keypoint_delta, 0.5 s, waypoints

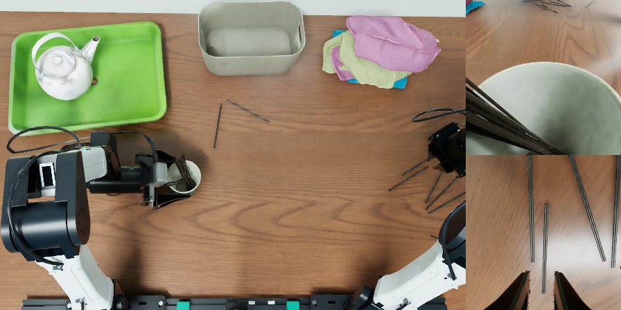R 477 822 273, -1 100 0, 52 1 -86, 15. L -81 840 230, 97 23 7, 7 0 -100, 66. Camera 904, 3 94 33, 100 -3 0

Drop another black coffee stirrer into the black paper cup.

R524522527496500505504500493 L500500500500500504500500495
